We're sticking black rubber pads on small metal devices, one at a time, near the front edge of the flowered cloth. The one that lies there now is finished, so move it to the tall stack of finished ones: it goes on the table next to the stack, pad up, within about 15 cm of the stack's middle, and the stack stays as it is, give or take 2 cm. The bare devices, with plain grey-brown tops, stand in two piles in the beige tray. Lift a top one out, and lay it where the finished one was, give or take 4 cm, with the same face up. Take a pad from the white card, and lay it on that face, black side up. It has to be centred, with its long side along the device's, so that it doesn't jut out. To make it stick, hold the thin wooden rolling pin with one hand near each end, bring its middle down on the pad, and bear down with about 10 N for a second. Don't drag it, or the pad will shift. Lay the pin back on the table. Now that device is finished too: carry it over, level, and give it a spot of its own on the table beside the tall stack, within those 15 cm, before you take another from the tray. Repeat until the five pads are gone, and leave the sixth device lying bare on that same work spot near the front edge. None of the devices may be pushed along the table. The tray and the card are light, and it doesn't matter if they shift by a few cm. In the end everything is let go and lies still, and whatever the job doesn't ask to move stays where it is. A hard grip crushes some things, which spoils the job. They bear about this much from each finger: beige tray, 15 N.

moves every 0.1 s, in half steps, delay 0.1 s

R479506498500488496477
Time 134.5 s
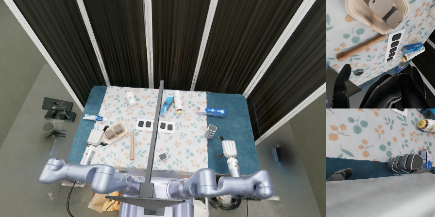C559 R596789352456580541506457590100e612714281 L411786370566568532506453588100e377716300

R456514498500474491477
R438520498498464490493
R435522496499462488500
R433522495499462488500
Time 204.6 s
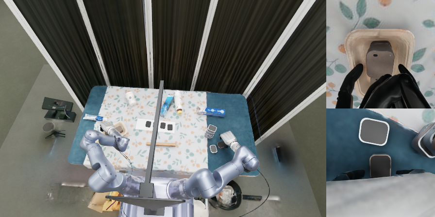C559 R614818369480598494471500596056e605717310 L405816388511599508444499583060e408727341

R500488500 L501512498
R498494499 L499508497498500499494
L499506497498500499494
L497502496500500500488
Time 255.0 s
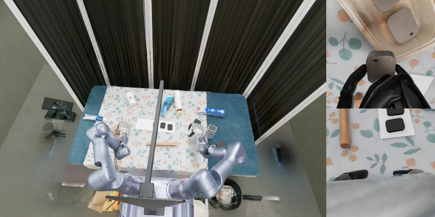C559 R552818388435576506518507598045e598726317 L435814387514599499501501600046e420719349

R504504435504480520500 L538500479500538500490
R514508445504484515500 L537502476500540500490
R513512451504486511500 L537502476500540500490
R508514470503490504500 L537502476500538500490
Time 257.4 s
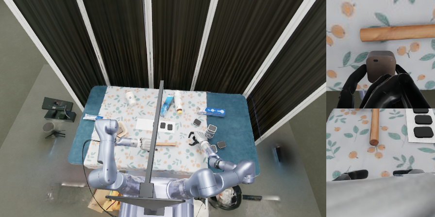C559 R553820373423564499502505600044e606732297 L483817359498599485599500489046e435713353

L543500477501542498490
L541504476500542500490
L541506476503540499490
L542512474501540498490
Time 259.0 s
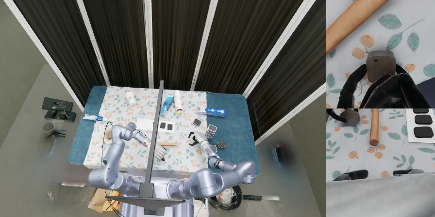C559 R553820373423564499502505600044e606732297 L499827349491599490578500438046e451728349

L502502496498502499522
L501500498498500499522
L500500500500500500511
hold
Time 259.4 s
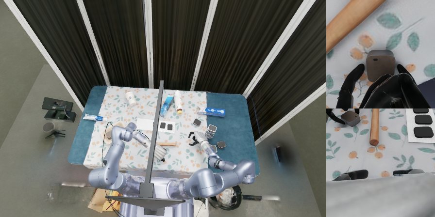C559 R553820373423564499502505600044e606732297 L499828349491599489578500437056e451730348

hold
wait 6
L500488500
L500478500
L500464509499492497511
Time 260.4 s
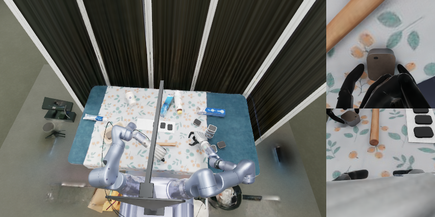C559 R553820373423564499502505600044e606732297 L499826349491599489578500437056e451728349

L499456515497486496511
L495464529495474497507
L495474538493464496500
L491486540493460496500
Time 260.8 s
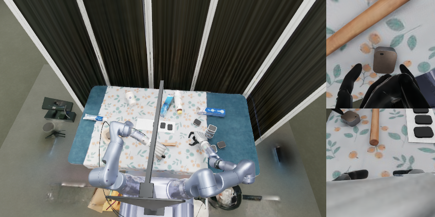C559 R553820373423564499502505600044e606732297 L498819353495599485586497448064e449720351

L491490540493460496500
L490496538490460497500
L489498539491462496500
L489500539493462496500
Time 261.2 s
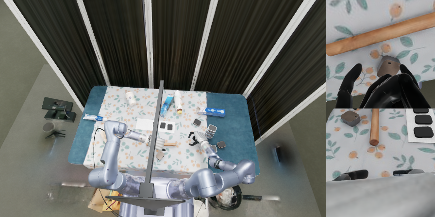C559 R553820373423564499502505600044e606732297 L496817361502598479596493475065e443718352

L489502539493460496500
L492502538491460496500
L489502539491460496500
L489500539493460496500
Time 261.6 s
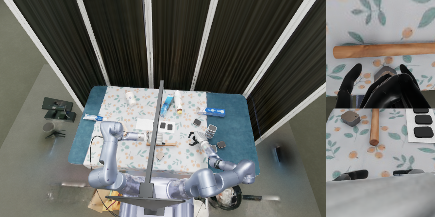C559 R553820373423564499502505600044e606732297 L494817369511596476599490503065e439718352

L489502539490460497500
L490502538491462496500
L489502539493462496500e474502498
L490502538491460496500e477502497
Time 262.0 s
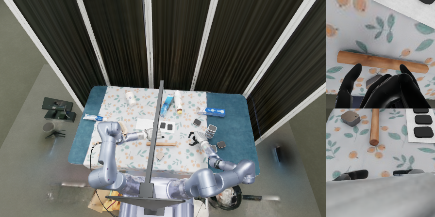C559 R553820373423564499502505600044e606732297 L492817378520595475595488530065e435718352

L489500539491460496500
L490502538491460496500
L490502538491460496500
L490502538491460496500
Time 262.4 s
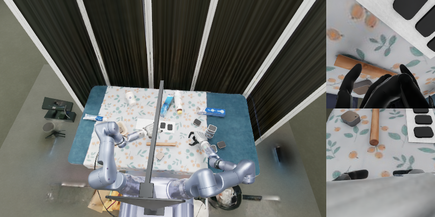C559 R553820373423564499502505600044e606732297 L490818386529593477582488556065e433718352

L491504536491460496500
L493504537491462496500
L495502536489462495500
L495500538491462496500
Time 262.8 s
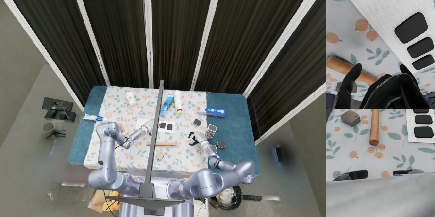C559 R553820373423564499502505600044e606732297 L488818394538591481563490577065e434719352

L494502535491462496500
L494502535491462496500
L495502538491460496500
L495502536493462496500
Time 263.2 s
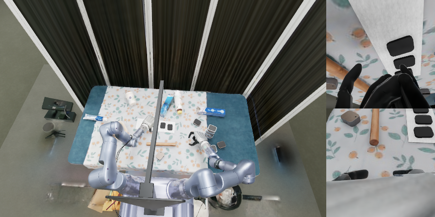C559 R553820373423564499502505600044e606732297 L486818402544589487539494592065e438719352

L496502530493468496500
L498502521495476497500
L498502517495480497500
L500504513496484496500e508508497
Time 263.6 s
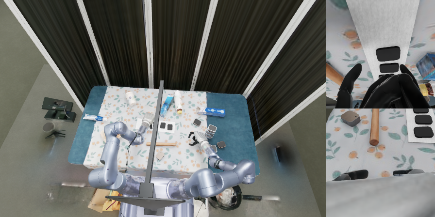C559 R553820373423564499502505600044e606732297 L485819408548588493519498598065e443719352

L500504513497486496500e505510498
L496506512496486498500
L497506510496486498500
L501502507498492499500
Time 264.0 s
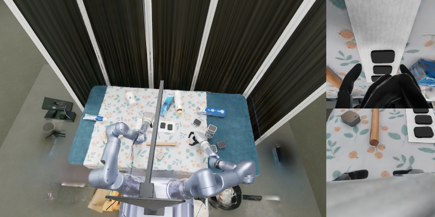C559 R553820373423564499502505600044e606732297 L484819411550587496508500600065e445720352

L502506501
L503510499
L501510498
L501506498
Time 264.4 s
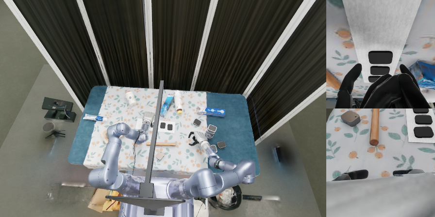C559 R553820373423564499502505600044e606732297 L484820412550587497506500600065e446721351

hold
hold
hold
L510512498
L521520497
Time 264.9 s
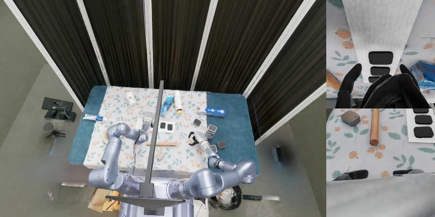C559 R553820373423564499502505600044e606732297 L484821412550587497506500600065e447722351

L521516495
L515514496
L511516501
L513518497
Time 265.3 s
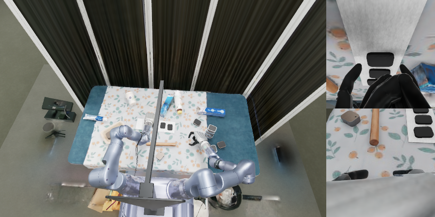C559 R553820373423564499502505600044e606732297 L487824412550587497506500600065e449726350

L510514498
L507512499
L504512497
L501514498
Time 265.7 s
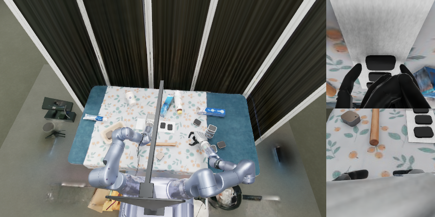C559 R553820373423564499502505600044e606732297 L489827411550587497506500600065e451729348

L500514500
L500510500
L499506497500500500494
L498506495498500499494
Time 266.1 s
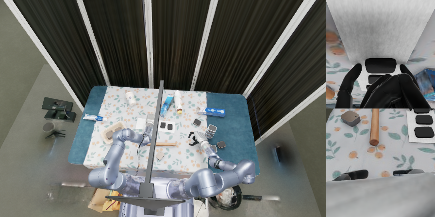C559 R553820373423564499502505600044e606732297 L489829412550587498506499600065e451731348

L498506495498500499488
L498506495497500501488
L498506495499500502488
L500504496498500499488
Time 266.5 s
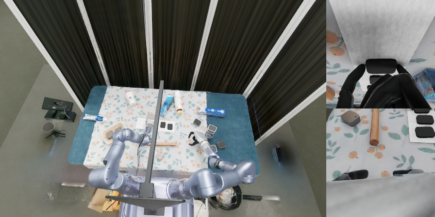C559 R553820373423564499502505600044e606732297 L489829412550587498506499600051e451731348

L500504496498500499488
L500504496498502499494
L502504496500502500494
L502504496499500502494
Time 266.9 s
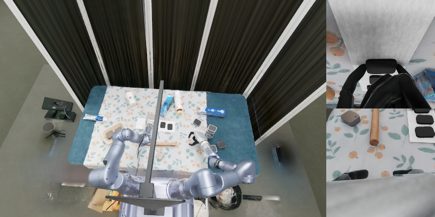C559 R553820373423564499502505600044e606732297 L489829412550586498506499600050e451731348

L502504496497500501504
L502502496
L500502496
L500504496
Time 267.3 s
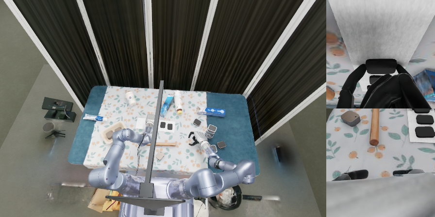C559 R553820373423564499502505600044e606732297 L489829412550587497506500600050e451731348

L502504496
L502504496
L502504496
L500504496
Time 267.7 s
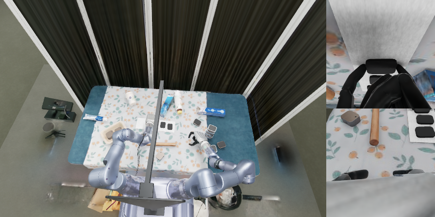C559 R553820373423564499502505600044e606732297 L489829412550587497506500600050e451730348

L500504496
L500504496
L500504496
L500504496
L500492496500500500490
L500480496
L504468487500508500490
L506458483503516499490
L506460470505526498490
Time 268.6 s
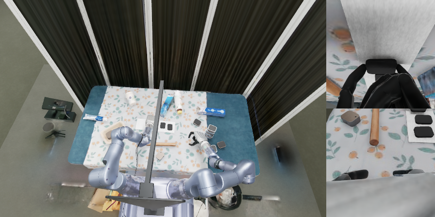C559 R553820373423564499502505600044e606732297 L490826407550586493510503599050e449727349

L506470456506534501490
L506480447504538502490
L508480448504538500490
L508482448505534498490
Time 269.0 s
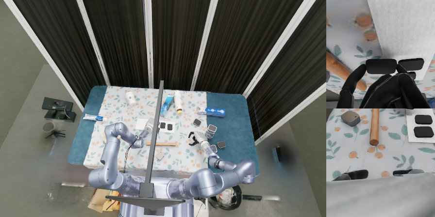C559 R553820373423564499502505600044e606732297 L492823396547586481534502594050e443721352

L509484446505532498490
L509486446504528500490
L511484447504524500490
L512484445504520497490
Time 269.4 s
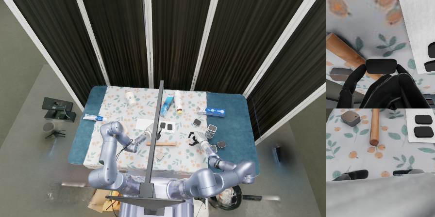C559 R553820373423564499502505600044e606732297 L493821382542586472553502585050e438719352

L512484445504516497490
L512486445504510500490
L513486444504506497490
L514488442e500524496
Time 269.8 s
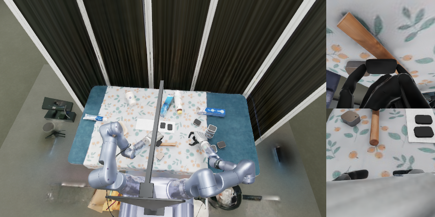C559 R553820373423564499502505600044e606732297 L495820369539587468562502579050e437721352

L512488445
L515490447
L513492457
L509494469
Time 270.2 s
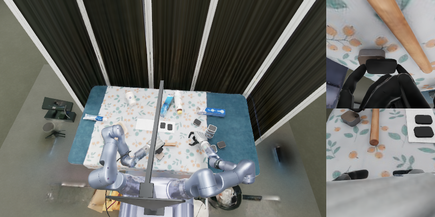C559 R553820373423564499502505600044e606732297 L497819356538586467563501578050e439726350

L505500480
L504506487
L504508491
L506504496
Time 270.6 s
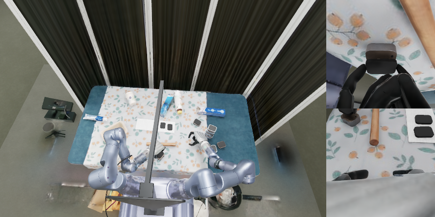C559 R553820373423564499502505600044e606732297 L498821349539586467562502578050e440731348

L504500502
L503500508
L501504512
L502508510
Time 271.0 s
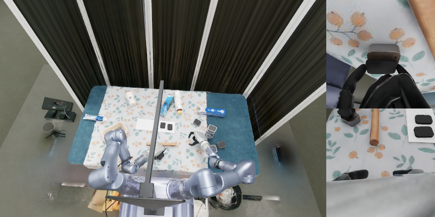C559 R553820373423564499502505600044e606732297 L498823348539586468562501578050e441734347

L503508508
L504502509
L504496509
L501496507
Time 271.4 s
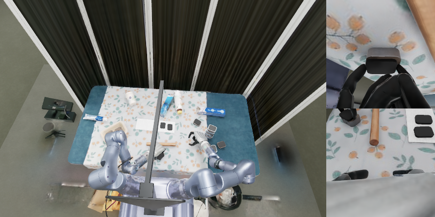C559 R553820373423564499502505600044e606732297 L498825348539586468562501578050e441735347

L501496507
L501496507
L501496507
L502496505
L502496505
L501498503
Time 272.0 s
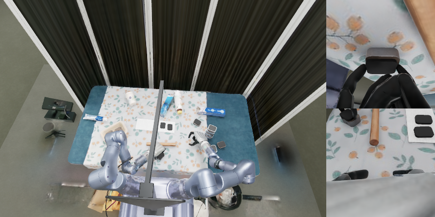C559 R553820373423564499502505600044e606732297 L499824349539586468562500578050e441735347

hold
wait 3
L501500503
hold
hold
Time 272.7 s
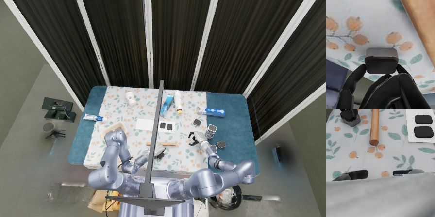C559 R553820373423564499502505600044e606732297 L499824349540586469562500578050e441735347

hold
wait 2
L500500500500500500514
hold
L500500500500500500496
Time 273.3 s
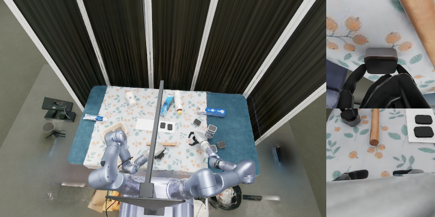C559 R553820373423564499502505600044e606732297 L499824350540586469562500578052e441735347

L500500500500500500493
hold
hold
hold
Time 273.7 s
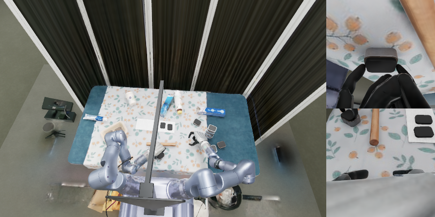C559 R553820373423564499502505600044e606732297 L499824350540586469562500578052e441735347

hold
L500500500500500500516
L500500500500500500516
L500500500500500500508
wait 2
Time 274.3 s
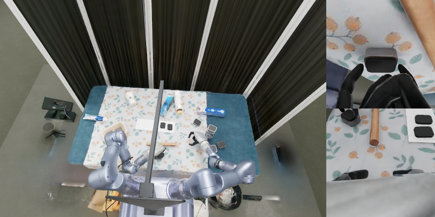C559 R553820373423564499502505600044e606732297 L499824350540586469562500578059e441735347

hold
L500488500
L500476500
L488476514498490495500
L476482526495478488500
L465490534492472485480
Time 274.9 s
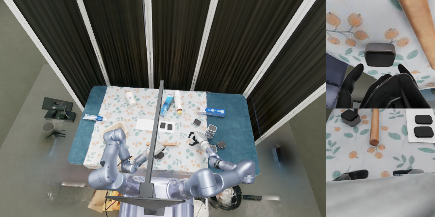C559 R553820373423564499502505600044e606732297 L498820351544585469558499581059e439733348

L463496533491470482480
L462500535491470482492
L462502535491470482500
L461502537491470482500
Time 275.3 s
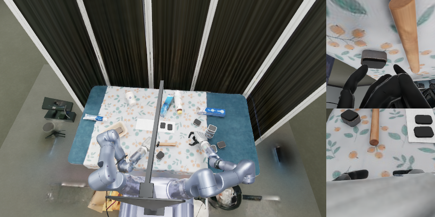C559 R553820373423564499502505600044e606732297 L491819358561576475539499592043e430734346

L462502535490470484500
L478502521496482491500
L480502517495484493500
L479502519493482487500
